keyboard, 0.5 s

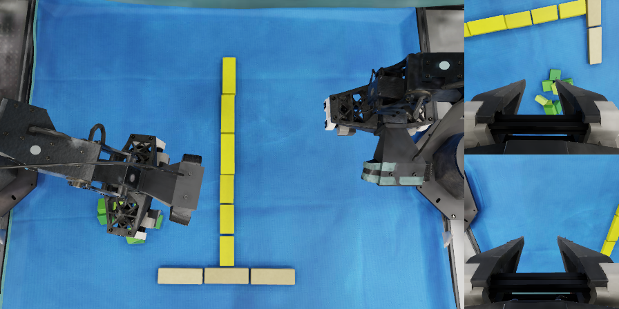R 226 632 200, -1 100 1, -100 -1 0, 47. L -107 657 87, 27 96 -6, -17 -1 -99, 43. Camera 801, 2 97 23, 100 -2 0

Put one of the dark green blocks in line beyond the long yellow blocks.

L> a9 f31 s20 i5 e3 j20
